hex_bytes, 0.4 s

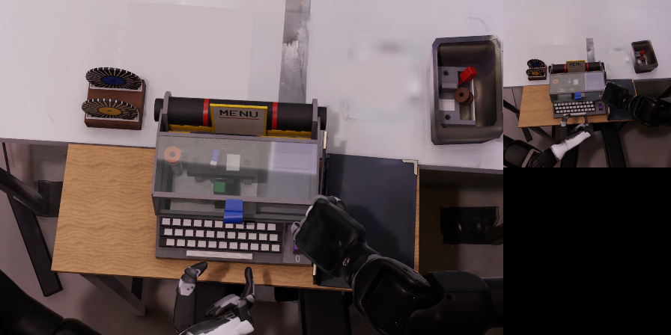R 104 1114 221, 0 100 6, -79 -4 61, 52, tips -29 85 163, -32 153 177, -34 100 113, -51 109 108, -70 116 101. L -41 1129 177, 0 3 100, 96 26 -1, 55, tips -11 98 154, -11 178 147, 8 124 97, 22 122 94, 44 125 93. Camera 1267, 0 96 28, 100 0 0

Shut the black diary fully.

8018008647FE7FF803186800800800800800800800800800800800800800800800800800800800800800047800800800800800800800800800800800800800800800
